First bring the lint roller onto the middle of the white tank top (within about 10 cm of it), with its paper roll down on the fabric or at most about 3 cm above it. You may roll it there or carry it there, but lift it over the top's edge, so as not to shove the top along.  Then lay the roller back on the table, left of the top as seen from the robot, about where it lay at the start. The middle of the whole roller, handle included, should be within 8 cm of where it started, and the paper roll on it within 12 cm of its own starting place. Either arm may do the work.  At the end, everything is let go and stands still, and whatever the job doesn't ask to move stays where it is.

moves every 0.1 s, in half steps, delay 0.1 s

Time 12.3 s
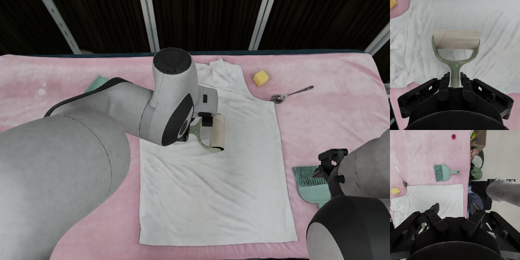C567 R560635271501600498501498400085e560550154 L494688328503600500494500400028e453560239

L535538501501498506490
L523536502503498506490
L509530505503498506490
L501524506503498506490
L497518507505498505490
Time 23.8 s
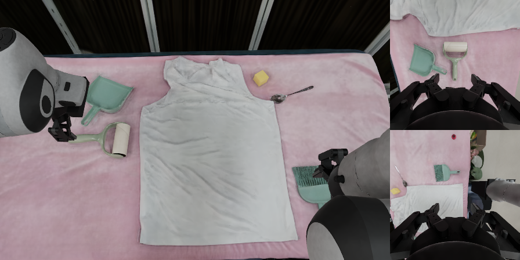C567 R560635271501600498501498400085e560550154 L419675329500600500496500400085e432551228

hold
hold
hold
hold
hold
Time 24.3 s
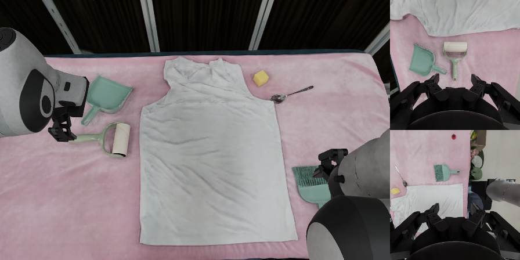C567 R560635271501600498501498400085e560550154 L419675329500600500496500400085e432551228

hold
hold
hold
hold
hold
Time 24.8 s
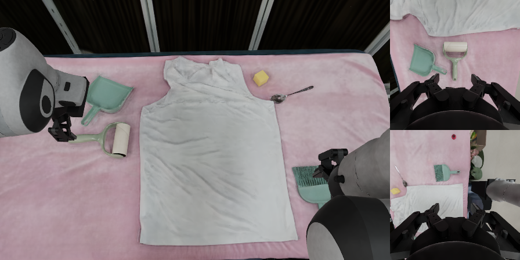C567 R560635271501600498501498400085e560550154 L419675329500600500496500400085e432551228

done
